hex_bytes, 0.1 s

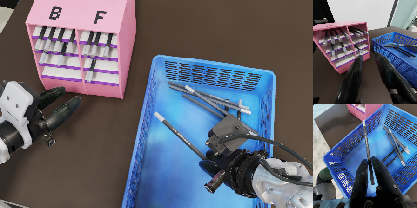R 87 618 209, -47 76 46, 70 1 71, 7. L -155 593 314, 63 27 73, 76 -6 -64, 24. Camera 730, 0 89 45, 100 0 0

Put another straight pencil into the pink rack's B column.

81B7F37E084C815773FFF80187A7F77297ED827A95
